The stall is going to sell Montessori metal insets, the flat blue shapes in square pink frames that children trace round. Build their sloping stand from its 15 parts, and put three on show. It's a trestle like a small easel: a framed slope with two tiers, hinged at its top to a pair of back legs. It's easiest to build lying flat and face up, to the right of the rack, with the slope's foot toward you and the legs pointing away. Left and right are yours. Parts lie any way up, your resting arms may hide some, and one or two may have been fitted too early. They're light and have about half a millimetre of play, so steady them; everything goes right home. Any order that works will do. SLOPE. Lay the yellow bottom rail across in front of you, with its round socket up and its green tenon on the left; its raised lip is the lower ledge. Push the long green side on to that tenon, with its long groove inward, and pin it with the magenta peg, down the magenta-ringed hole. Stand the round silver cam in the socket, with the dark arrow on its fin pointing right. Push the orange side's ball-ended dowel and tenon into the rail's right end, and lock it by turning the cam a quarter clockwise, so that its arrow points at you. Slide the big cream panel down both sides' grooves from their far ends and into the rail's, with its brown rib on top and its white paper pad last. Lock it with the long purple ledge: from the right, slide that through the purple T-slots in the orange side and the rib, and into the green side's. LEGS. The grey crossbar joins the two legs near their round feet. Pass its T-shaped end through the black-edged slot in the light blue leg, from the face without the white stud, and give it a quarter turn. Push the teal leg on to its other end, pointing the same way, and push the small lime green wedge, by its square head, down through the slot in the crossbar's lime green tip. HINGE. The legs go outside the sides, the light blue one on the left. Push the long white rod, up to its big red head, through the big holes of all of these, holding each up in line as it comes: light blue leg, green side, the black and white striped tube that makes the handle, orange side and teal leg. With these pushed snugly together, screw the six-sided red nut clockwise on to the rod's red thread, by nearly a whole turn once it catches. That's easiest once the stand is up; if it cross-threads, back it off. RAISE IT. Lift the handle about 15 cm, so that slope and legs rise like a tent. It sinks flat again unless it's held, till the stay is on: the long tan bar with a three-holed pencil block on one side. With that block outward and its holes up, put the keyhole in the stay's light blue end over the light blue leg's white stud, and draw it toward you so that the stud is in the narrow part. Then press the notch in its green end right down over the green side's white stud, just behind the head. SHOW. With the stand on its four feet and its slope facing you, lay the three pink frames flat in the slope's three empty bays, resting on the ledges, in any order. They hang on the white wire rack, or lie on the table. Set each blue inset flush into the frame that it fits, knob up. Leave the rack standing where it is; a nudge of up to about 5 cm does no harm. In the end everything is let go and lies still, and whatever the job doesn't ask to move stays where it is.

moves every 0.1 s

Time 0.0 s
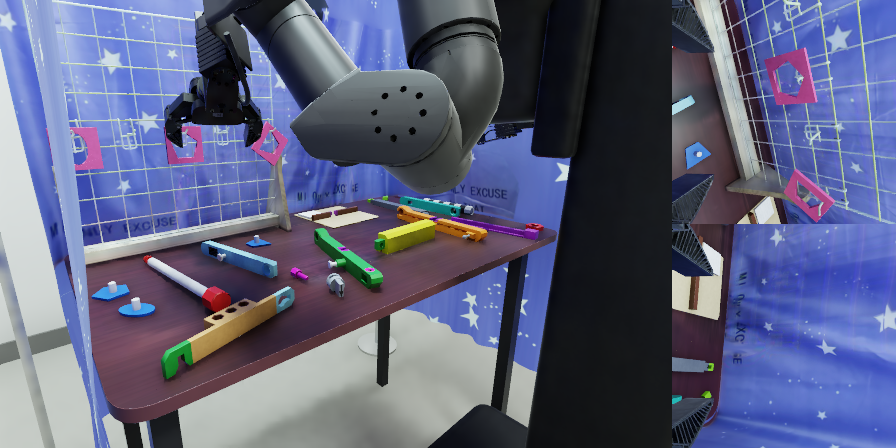C516 R552517520432528568570499571108e653490413 L441513435468556576593503537108e518505343

R498499499500498498500 L502500501499502501500
R497499497500496497500 L504499502499505501500
R494495495502492494500e524495529 L508498505497510502500
R491494493503489491500e529493540 L510498506496514504500
R488492491505484488500 L514497508496519506500
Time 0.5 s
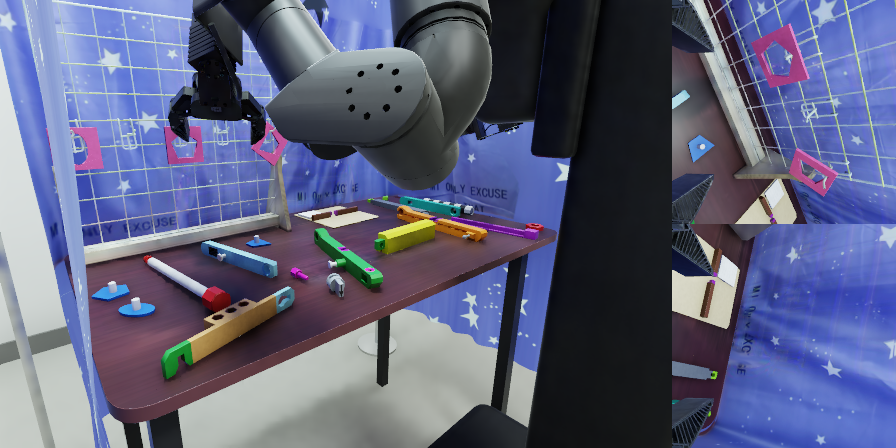C516 R549516517427535559560491580108e660488424 L445511438479558579598509520108e512501338

R487490489506482487500 L516498508495522507500
R486488490509479486500 L515497507494524510500
R486487489511477484500 L515496508495527512500
R487487490513475483500 L515495507495529515500
R487485490515472483500 L513495505496530517500
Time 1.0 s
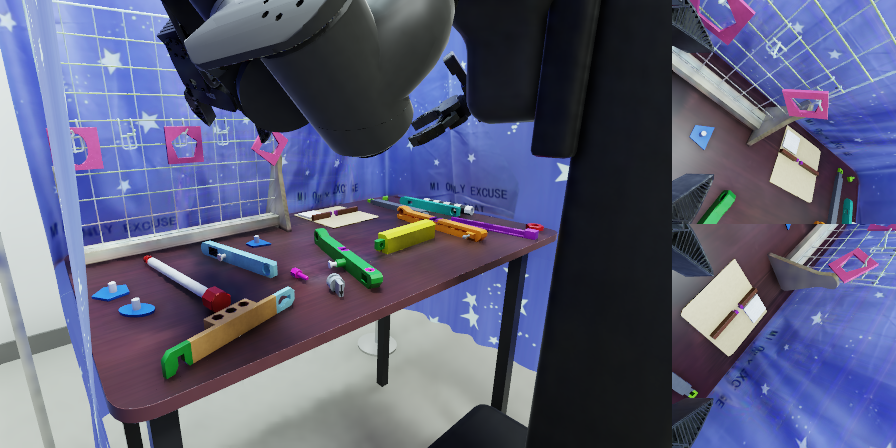C516 R543513510420550533517466593108e669481451 L454508443505562578591530470108e498491329

R490486493518470482500 L511495504495532520500
R492486494520469481500 L508495502495532522500e462471492
R494487496521468481500 L505494500495534523500
R496487498521467480500 L503495498494534524500
R500488501521466479500 L498494496492534525500
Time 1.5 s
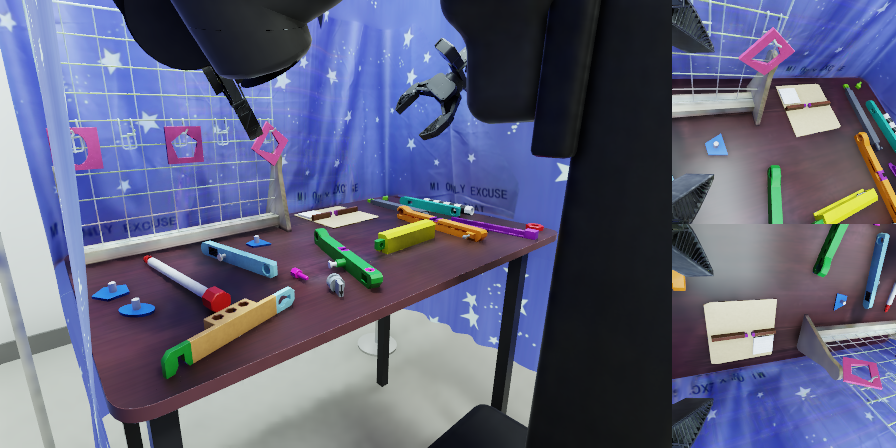C516 R540507505430571507450444567108e669456485 L458504444521575563538553424108e478474328

R501486503521465479500 L496493495491535525500
R504487506520465479500 L492492493490536525500
R506487508519465478500 L490493491488535524500
R508488510516467478500 L490494493489530520500
R504492508510481487500 L490496492491519512500
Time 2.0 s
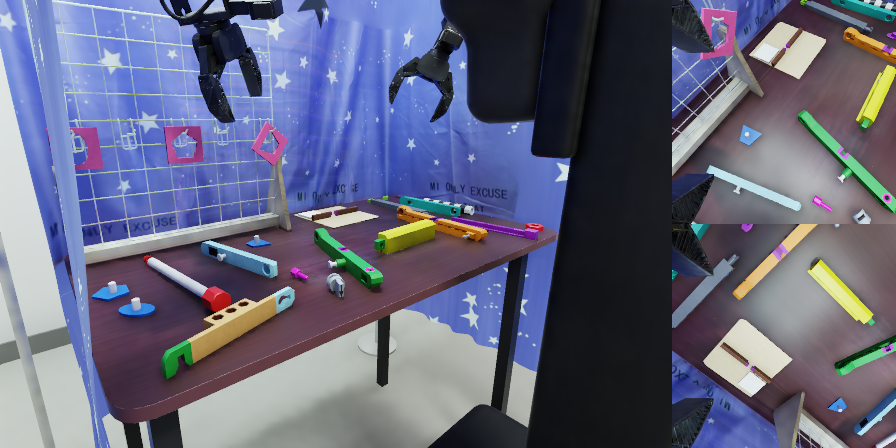C516 R543502507460592497408461507108e653423504 L456500442518591537468541415108e457439338

R504493509509482487500 L487498484487520514500
R509494505508475482500 L487498484484526515500e494422549
R509491510509473480500 L488497487483528515500
R508494509506477482500 L489498490485523512500
R506495507504481484500 L491498492487519509500
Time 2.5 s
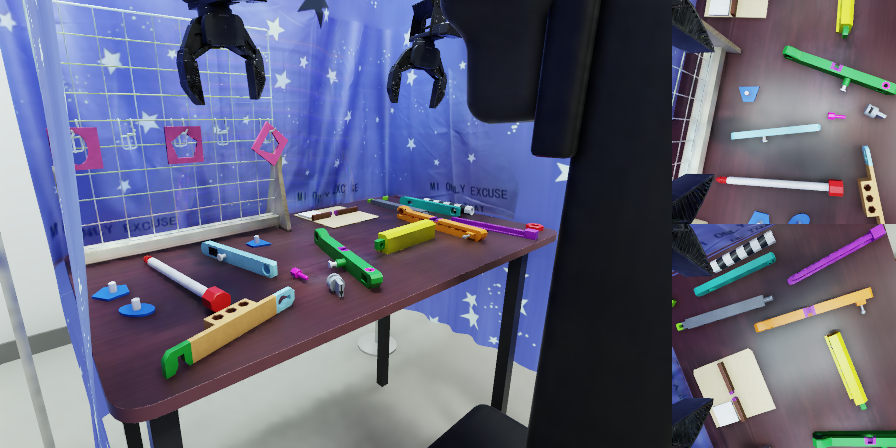C516 R548499510491600499407491465108e634405509 L450498435505600507428508431108e454406359

R505497505502487489500 L493498495491513506500
R502498503501492493500 L495499497495508503500
R501500501501496496500 L497500499498504501500
hold
hold
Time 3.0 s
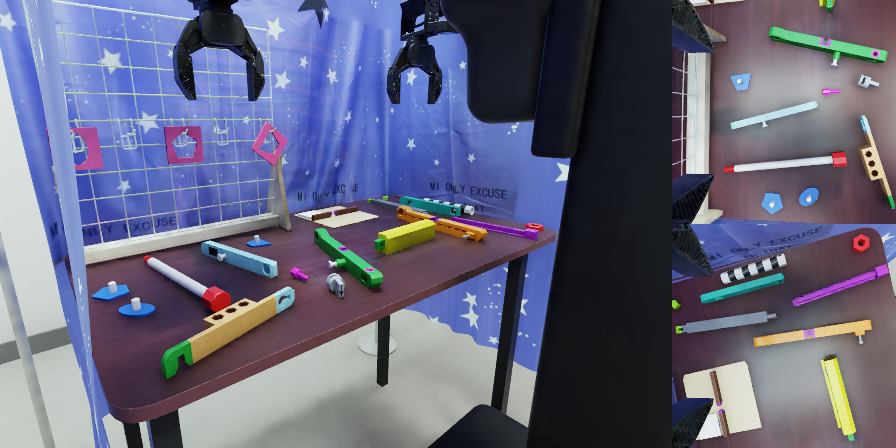C516 R549498511500600500411500455108e626401510 L448498434501600500421501439108e454403366

hold
hold
R499506494500494500460 L509509500500501500460
R499512488500489500460 L517519499500502500460
R498526474499477500460 L536539497499505500460
R496537464499468500472 L549553497500506500460
